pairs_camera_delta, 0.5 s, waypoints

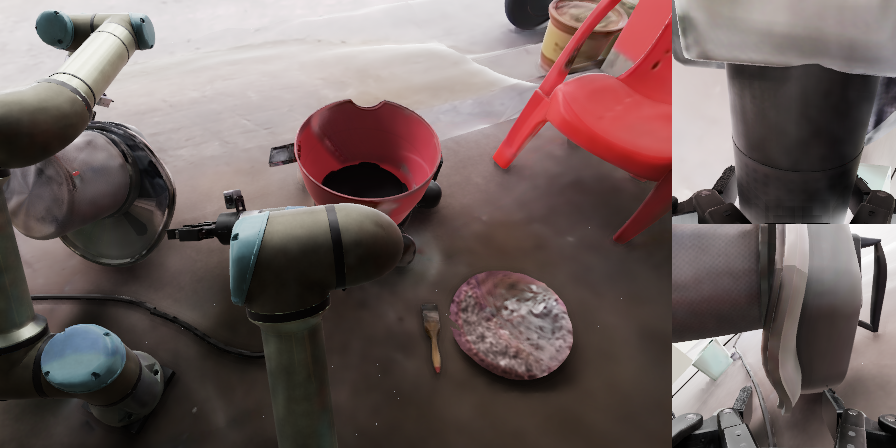R -369 19 1008, -97 6 25, 24 -16 96, 58. L -702 -203 1088, -41 89 19, -20 12 -97, 82. Camera 975, 0 -59 -81

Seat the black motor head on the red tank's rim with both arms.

R: position x=-9 y=+3 z=+1 rotation rx=+0.4 ry=+0.0 rz=+0.0 grip=-1 | L: position x=+0 y=+0 z=-1 grip=+1
